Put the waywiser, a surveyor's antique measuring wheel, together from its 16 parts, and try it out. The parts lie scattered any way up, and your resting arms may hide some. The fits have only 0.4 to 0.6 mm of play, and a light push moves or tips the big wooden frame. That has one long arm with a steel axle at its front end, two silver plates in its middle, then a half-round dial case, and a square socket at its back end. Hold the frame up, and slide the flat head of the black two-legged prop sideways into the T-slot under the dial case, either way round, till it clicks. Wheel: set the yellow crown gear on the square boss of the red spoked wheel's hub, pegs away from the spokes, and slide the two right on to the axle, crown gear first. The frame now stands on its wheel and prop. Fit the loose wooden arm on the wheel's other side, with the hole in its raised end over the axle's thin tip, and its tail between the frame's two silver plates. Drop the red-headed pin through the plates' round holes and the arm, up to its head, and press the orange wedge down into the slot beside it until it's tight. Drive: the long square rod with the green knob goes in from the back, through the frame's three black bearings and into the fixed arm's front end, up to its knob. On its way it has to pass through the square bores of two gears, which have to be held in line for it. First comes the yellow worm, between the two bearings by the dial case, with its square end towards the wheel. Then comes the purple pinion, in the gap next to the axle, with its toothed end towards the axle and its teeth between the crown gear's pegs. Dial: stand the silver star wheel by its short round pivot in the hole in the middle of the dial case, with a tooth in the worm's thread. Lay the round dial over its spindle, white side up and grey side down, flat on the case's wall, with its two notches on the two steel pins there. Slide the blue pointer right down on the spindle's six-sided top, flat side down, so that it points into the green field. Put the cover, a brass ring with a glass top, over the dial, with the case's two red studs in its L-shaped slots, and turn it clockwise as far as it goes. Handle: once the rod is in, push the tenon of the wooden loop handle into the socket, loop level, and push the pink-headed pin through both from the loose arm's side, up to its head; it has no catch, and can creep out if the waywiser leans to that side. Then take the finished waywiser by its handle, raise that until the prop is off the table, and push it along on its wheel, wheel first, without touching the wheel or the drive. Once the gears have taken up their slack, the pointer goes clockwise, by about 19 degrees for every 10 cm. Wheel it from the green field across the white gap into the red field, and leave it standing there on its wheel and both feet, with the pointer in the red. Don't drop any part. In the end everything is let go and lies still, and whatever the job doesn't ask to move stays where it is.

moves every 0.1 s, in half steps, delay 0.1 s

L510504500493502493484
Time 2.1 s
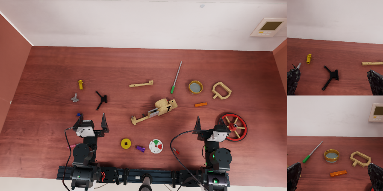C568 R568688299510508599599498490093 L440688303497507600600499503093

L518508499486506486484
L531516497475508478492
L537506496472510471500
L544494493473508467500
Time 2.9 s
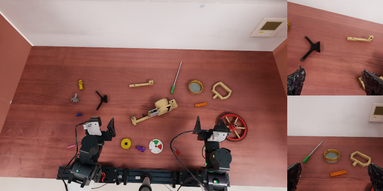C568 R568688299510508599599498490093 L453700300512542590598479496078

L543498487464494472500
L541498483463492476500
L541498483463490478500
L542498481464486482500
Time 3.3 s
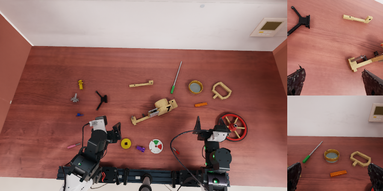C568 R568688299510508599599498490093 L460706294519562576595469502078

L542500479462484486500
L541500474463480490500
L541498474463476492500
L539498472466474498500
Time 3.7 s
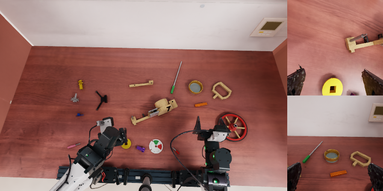C568 R568688299510508599599498490093 L468712286517583554594470516078

L537498472467472503500
L534498469470470509500
L532498469473468514500
L531498471481466517500
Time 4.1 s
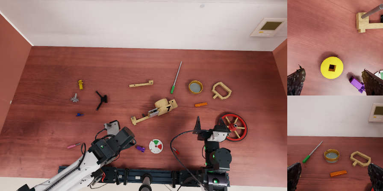C568 R568688299510508599599498490093 L471715278505594535595484528078

L528500476489468518500
L525494486496472513500
L516500501501478506500
L513502510506484499500
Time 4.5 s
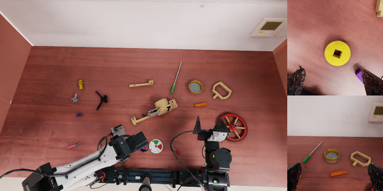C568 R568688299510508599599498490093 L474718271489597523592501540078

L510504514506490499500
L506508511506494501500
L502512511
L501514508504498503500
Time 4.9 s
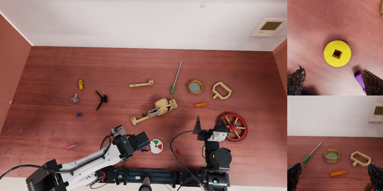C568 R568688299510508599599498490093 L475720272488597522589500545078

L495518505
L493514505
L493508505
L497504506
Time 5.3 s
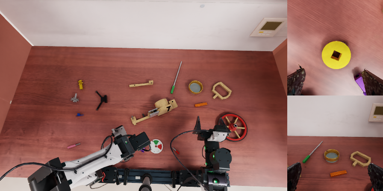C568 R568688299510508599599498490093 L475722272488597522589501545078

L497504506
L497504506
L495502503
L497500504
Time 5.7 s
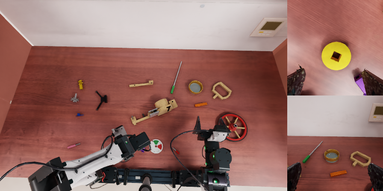C568 R568688299510508599599498490093 L475722272487597523589501545078

hold
hold
hold
hold
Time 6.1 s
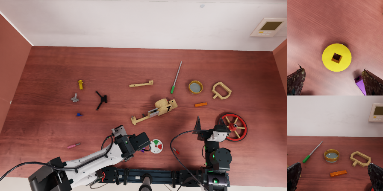C568 R568688299510508599599498490093 L475722272486596524589502545078

L501514504498488500500
L503526507498480498500
L499526506498480500500
L493522503498484500500
L495520503498490500500
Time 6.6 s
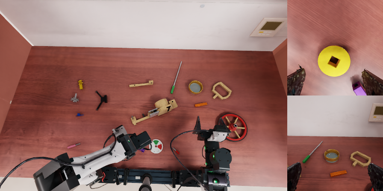C568 R568688299510508599599498490093 L475726274485596523586501551078

L493520503498492500500
L494514501
L494512501
L495514503
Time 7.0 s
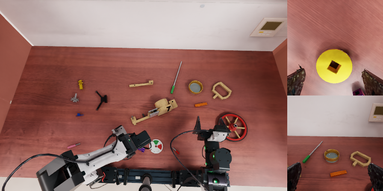C568 R568688299510508599599498490093 L475729274485596522585501553078

L493518503
L493516503
L494510501
L496504499
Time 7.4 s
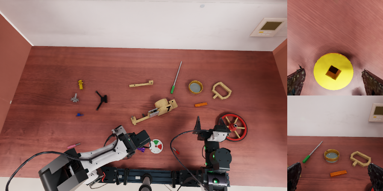C568 R568688299510508599599498490093 L475731275485596522584501555078

hold
hold
hold
L498502500498500500460
L498502500498500500460
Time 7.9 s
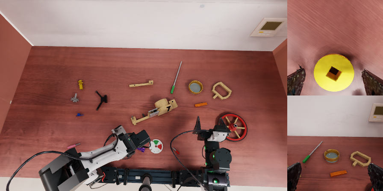C568 R568688299510508599599498490093 L474731275484596522583501555057

L500502498498500500460
L500500498498500500460
L500500498498500500460
L500500498500500500460
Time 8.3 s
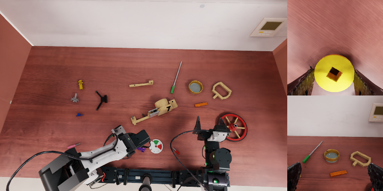C568 R568688299510508599599498490093 L474731275484596522583501555051

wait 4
L511486506503500496490
L520472511505500493490
R496480501505496507475 L520446511506500491490
R489462502512492514475 L523418510508500491490
R479440505518484523488 L548404516502500478490
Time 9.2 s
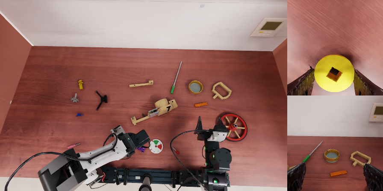C568 R568688299510508599600498490075 L473729274482596520583504555051

R471420503525478533500 L568404517493498470490
R464408500526472537500 L588412517484500461490
R458398495528468539500 L602418519480504452490
R455396492528464539500 L608416520478508448490
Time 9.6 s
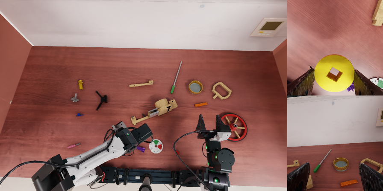C568 R565679300501498600599512499069 L481716276493599515583497556051

R453398488526460539500 L605414515476510447490
R450402484522458536500 L603406515477514445490
R448404481519454534500 L601398517479516444490
R445406477517452531500 L598390518483518442490
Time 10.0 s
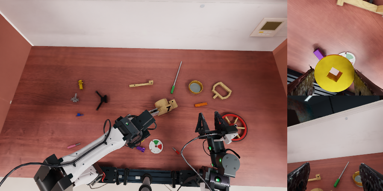C568 R558664299484481597593529521069 L497703281521598503581481556051

R443412476513450531500 L594384520485518441490
R445424477510450526500 L580384517489518445490
R449434477504454523500 L571388514492518448490
R457446481501460518500 L559398510493518454490
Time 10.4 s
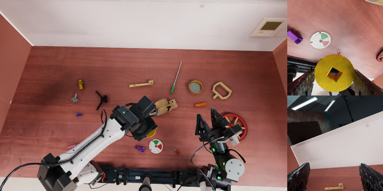C568 R551654296466472590582537543069 L507688285544590495577465553051

R457448479501460516500 L553396509495518455490
R459448479502460514500 L549392510497518455490
R461454481500464512500 L547392510499516455490
R461460481496462512500 L541388509501518456490
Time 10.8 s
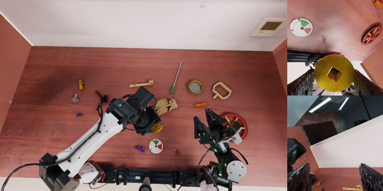C568 R545649293452468581570542558069 L513676287559580490572452550051

R459460479498462510500 L537384508501518456490
R461464481497462508500 L533388508501518456490
R460470483495462507500 L530382505504520454490
R458472483493460507500 L524380502504520454490
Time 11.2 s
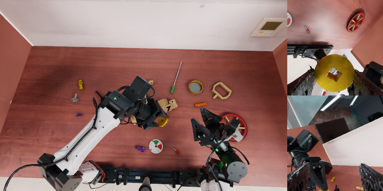C568 R540646291440466572558544569069 L517663290572569487566441546051

R460474483493462505500 L522382502505520456490
R461478481491462505500 L516382501508520455490
R462482482491462503500 L512386500508520455490
R464484484491464503500 L508394499509520457490
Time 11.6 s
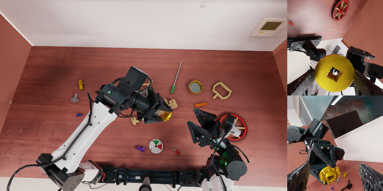C568 R535645288428467561544546577069 L519650293582555483557429542051

R475486490489474502500 L507414495508518465490
R471488491490474500500 L506436489506514475490
R466484486496472497500 L504452488505510483490
R465484490497472495500 L504458490504508487490
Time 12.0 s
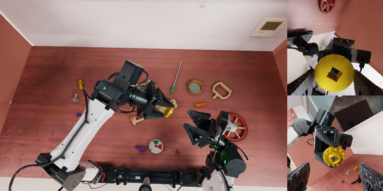C568 R532646287421469554534551579069 L519644293586548481551423538051

R475486494496478497500 L503460492504506487490
R478480496500486498500 L503462492504506488490
R480478499502492500500 L503462492504506488490
R482474501 L503468494504506490490
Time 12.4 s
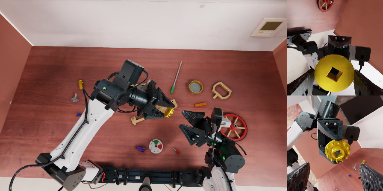C568 R527647286415473546525556579069 L519641293587545480550421537051

R483468503510502500500 L501482496503504494490
R487464506514506500500 L500492498
R491460505518506501500
R499460504518508501500
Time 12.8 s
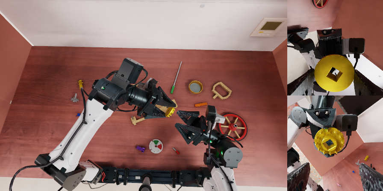C568 R524648287414475544524558578069 L520639292588543478548420535051

R503464505514506502500
R504466503512506502500
R502468502512504502500
R502466500512504502500
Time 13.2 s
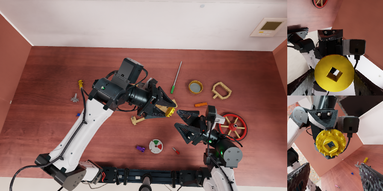C568 R524647287414474545525556579069 L520639292588543478548420535051

R502474500508504503500
R502484500506502501500
R500494500
hold
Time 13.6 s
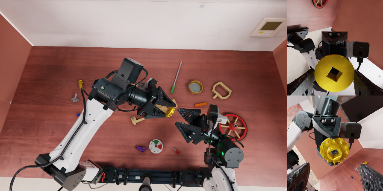C568 R524644288415472545525553581069 L520639292588543478548420535051

hold
hold
R492498513498500502500
R486496524496500501500
R488494522
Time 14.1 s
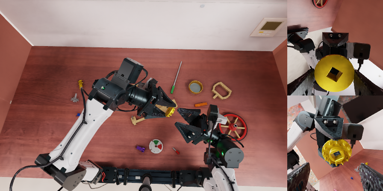C568 R523642288415471544524552582069 L520639292588543478548420535051

R486496522
R481492517
R477484514504504499500
R477482514506504499500
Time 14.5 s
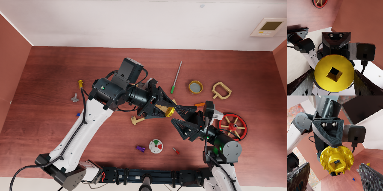C568 R519640290415471544524554581069 L520639292588543478548420535051

R488492514504506499500
R496500513
R500504510
R501504506
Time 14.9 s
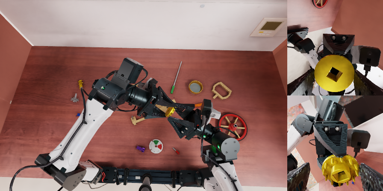C568 R518638291416470545526551582069 L520639292588543478548420535051

R499506504
R499506504
R499504504
R500504502
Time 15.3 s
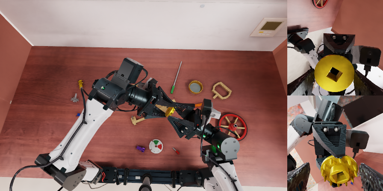C568 R518639291416471545526551582069 L520639292588543479548420535051

R500504502
hold
hold
R500502500500498500460
R500502500500498500460
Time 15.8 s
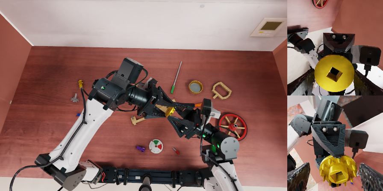C568 R518639292416471546526552581060 L519639292588543478548420535051

R499500496500498500460
R499500494500498500460
R499500496500498500460
R498504498
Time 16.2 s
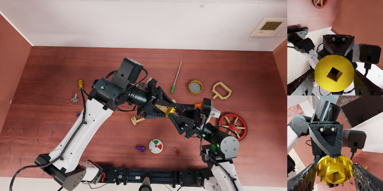C568 R518639292416471546527552581051 L519639292588543478548420535051

R498502498
R498502498
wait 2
L500502500500500500520
L500504500500500500520
L500502500500500500517
hold
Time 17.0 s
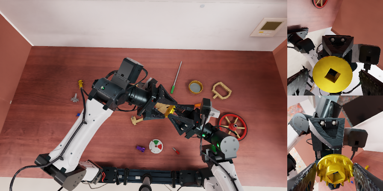C568 R517640292415472545526552581051 L519639292588543479548420535069

hold
hold
L485494504
L470486507
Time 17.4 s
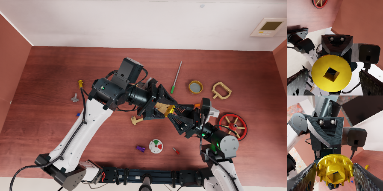C568 R517640292415472545526553581051 L519639292588543479548420535070

L453480516504500501500
L448474522512502498500
R513504522496510499490 L470508521524512502481
R525508545494520497490 L495542517534520506481
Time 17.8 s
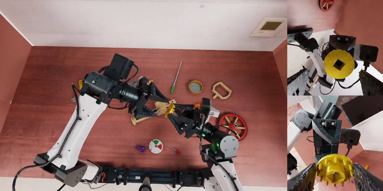C568 R517640292415472545526553581051 L511638295586547480551422536061

R523508542494520497490 L506544511527518507490
R534504554497526493490 L506550511527516510500
R541504570496530489490 L509558510526518512500
R543498570500532488490 L509562510526518514500
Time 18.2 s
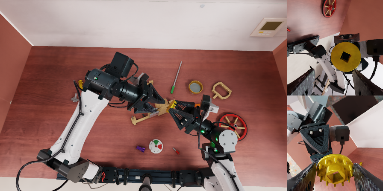C568 R521645301420480556535561572051 L511644297583553481556420520051

R547498569502534486490 L508570513528518517500
R551502569501534484490 L506570513530518515500
R552502565501532484490 L504566511528518515500
R554506564499532482490 L502568511526518516500
